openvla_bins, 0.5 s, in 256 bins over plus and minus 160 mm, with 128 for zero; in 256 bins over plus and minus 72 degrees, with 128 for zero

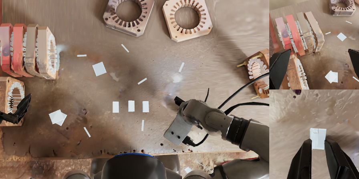R 145 73 850, -1 13 99, -83 -55 6, 16. L -274 3 635, 28 -66 70, 94 34 -5, 82. Camera 863, 2 -12 -99

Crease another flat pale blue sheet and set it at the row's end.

122 122 101 128 127 121 33 128 128 128 128 128 128 255
